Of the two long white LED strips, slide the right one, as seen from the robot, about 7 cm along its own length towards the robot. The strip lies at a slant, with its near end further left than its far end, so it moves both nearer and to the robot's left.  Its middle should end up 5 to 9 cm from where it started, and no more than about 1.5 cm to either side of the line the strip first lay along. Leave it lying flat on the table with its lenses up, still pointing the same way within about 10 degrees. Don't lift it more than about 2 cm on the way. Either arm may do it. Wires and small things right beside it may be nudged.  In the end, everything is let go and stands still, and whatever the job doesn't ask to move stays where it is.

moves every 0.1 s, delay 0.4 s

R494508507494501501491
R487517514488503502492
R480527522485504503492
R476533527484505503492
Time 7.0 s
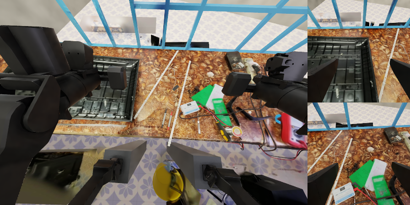C571 R571570295506564577600501491087 L458574306505563578600501493087

R475539528483505503489
R476540526483505502494
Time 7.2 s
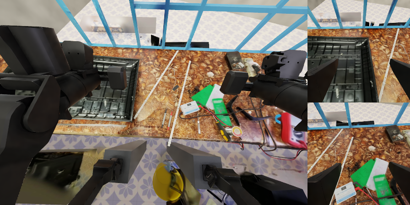C571 R569572297506568573600502491078 L458574306505563578600501493086

R479543524483504503488
R480544522483504503495
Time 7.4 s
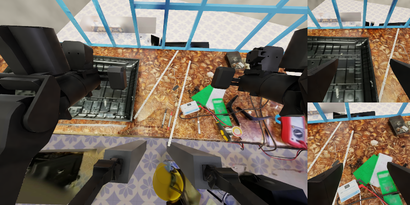C571 R565578302507575565599502487069 L458574306505563578600501493086

R482547520483504503487
R483548518484505503495
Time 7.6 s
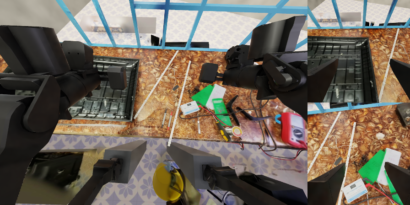C571 R560586308507583555599503484060 L458574306505563578600501493086

R485550515484505503488
R487551513483505503500
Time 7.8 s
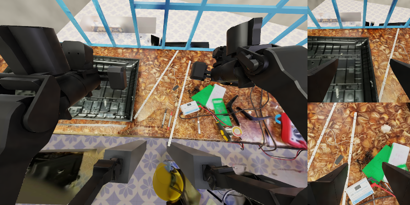C571 R556595314507589545598502480051 L458574306505563578600501493086

R491548509483504503495
R492544507483504503500
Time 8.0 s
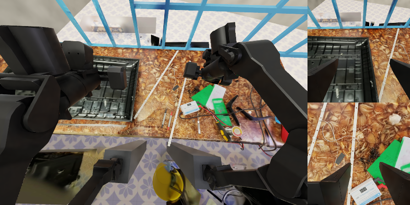C571 R553604318507594534597501477042 L458574306505563578600501493086

R495534504486504503500
R497527502487503502500
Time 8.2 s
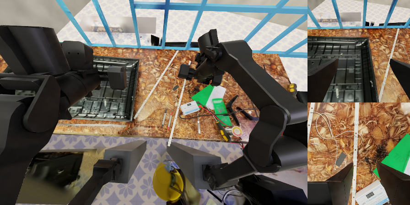C571 R550615321506597523596501473034 L458574306505563578600501493086

R499514502493502501500
R500505501
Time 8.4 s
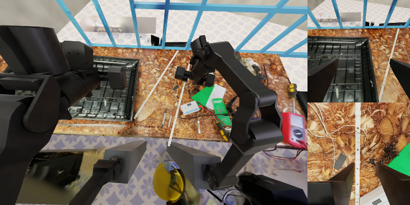C571 R548625323504599511596499471033 L458574306505563578600501493086

hold
hold
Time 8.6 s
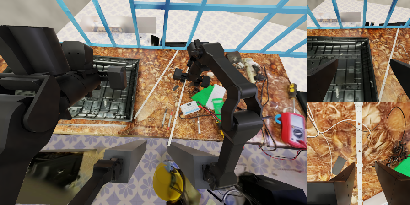C571 R547631324502600501595498468032 L458574306505563578600501493086

hold
hold
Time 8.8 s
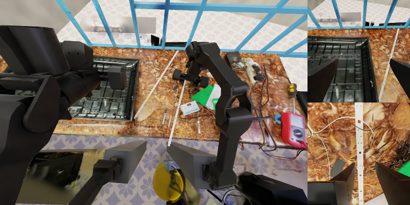C571 R547634324502600496594497467032 L458574306505563578600501493086

hold
R497502501500499500500
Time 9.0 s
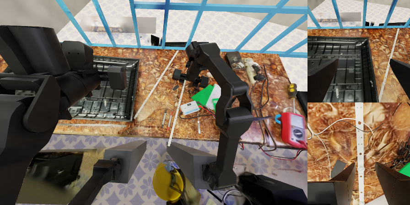C571 R547634324502600497594497467032 L458574306505563578600501493086

R495504502
R496506502500498500500
R497507502
R499507501
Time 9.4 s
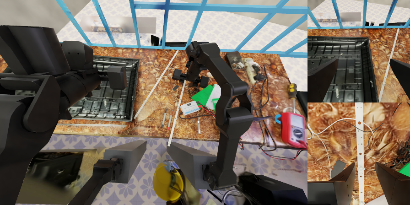C571 R547634324502600497594497467032 L458574306505563578600501493086

R500507501
R500507500
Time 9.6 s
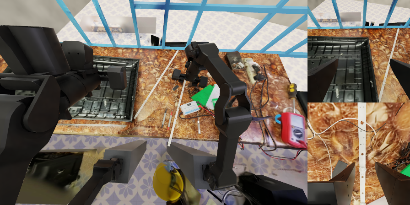C571 R546635325502600497595497468032 L458574306505563578600501493086

R500506500
R501505500
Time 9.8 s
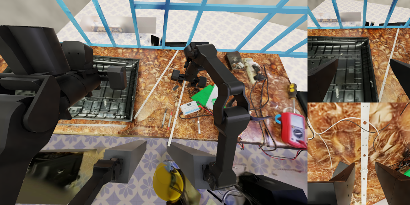C571 R546636325502600497595497468032 L458574306505563578600501493086

R500503500
R500502500
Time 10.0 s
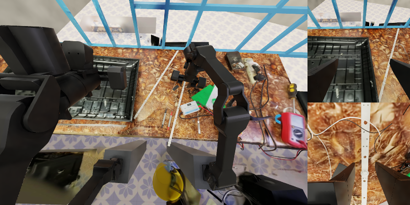C571 R546637325502600497595497468032 L458574306505563578600501493086

R500502500
R500502500
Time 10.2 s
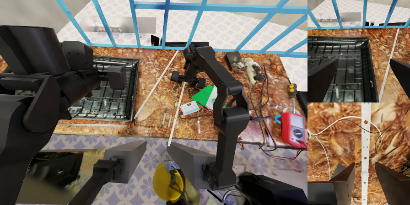C571 R546638325502600497595497468032 L458574306505563578600501493086

hold
R500502500
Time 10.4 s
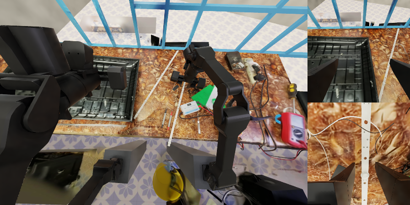C571 R546638325502600497595497468032 L458574306505563578600501493086

hold
R500501501500499500475
R500501500500500500475
R501497500501499500488
R500500500500500500500
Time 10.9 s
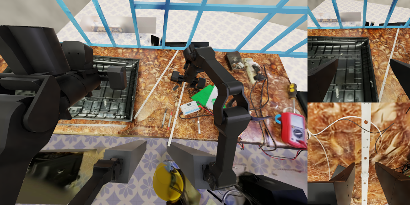C571 R546638325502600497595497468032 L458574306505563578600501493086

R500500500500500500500
hold
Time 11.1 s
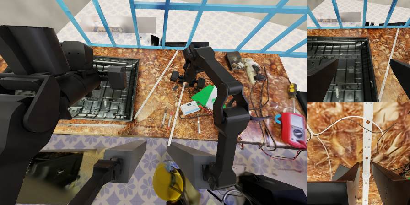C571 R545638325501600497595498468014 L458574306505563578600501493086

hold
hold
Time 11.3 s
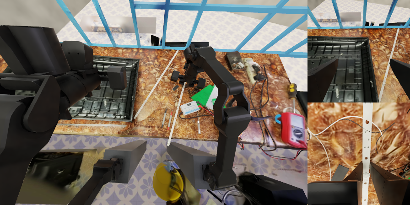C571 R545638325501600497595499468009 L458574306505563578600501493086

hold
R499498496
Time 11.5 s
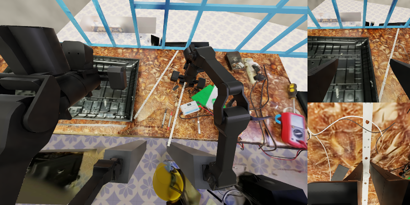C571 R545638325501600497595498468009 L458574306505563578600501493086

R497496493
R495497485
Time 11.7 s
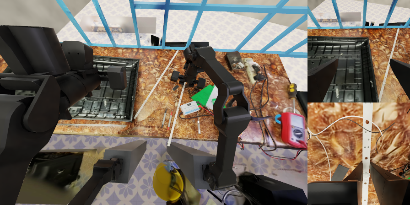C571 R545638325501600497595498468009 L458574306505563578600501493086

R493498479
R492499477
R492499478
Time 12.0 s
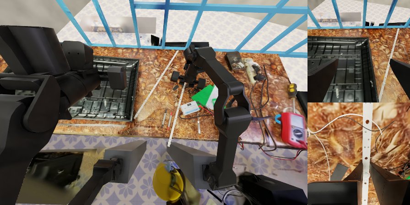C571 R545638324501600497595498468009 L458574306505563578600501493086

R492499480
R493499481
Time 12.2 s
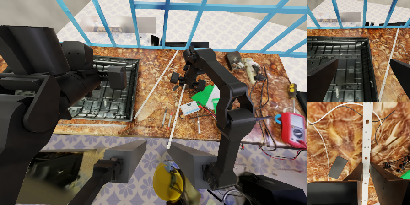C571 R544638320501600496595498468009 L458574306505563578600501493086

R495501486
R497502490
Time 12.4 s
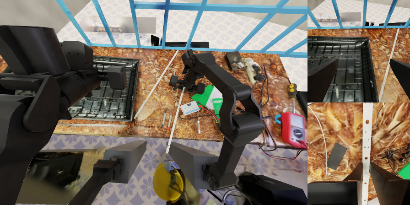C571 R542638316501600496595498468009 L458574306505563578600501493086

R498501496
hold
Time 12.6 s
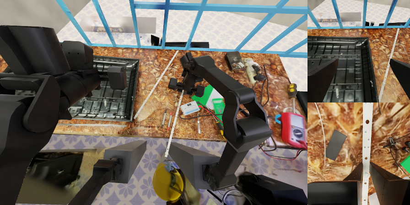C571 R541637311501600497595498468009 L458574306505563578600501493086

hold
hold
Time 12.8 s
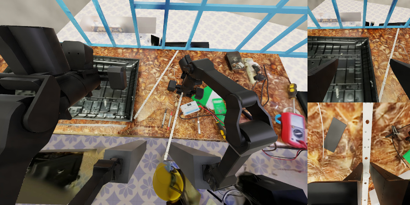C571 R540638309501600497595498469009 L458574306505563578600501493086

hold
hold
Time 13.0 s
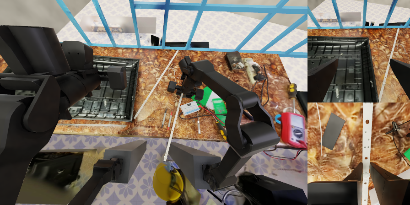C571 R540638308501600497595498468009 L458574306505563578600501493086

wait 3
R500499500500500500518
R500498500500500500518
R500492501500499500516
R500487500
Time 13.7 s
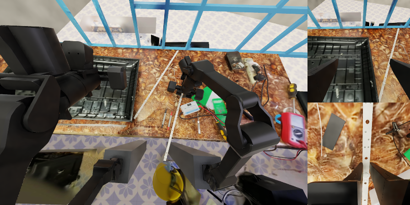C571 R540638308501600497595498468009 L458574306505563578600501493086

R499476499503500499520
R499469497506500498516
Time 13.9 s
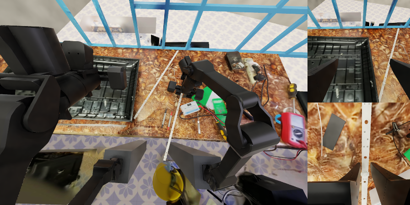C571 R540638308501600497595498468023 L458574306505563578600501493086

R499466496508500497523
R499467495509500497514
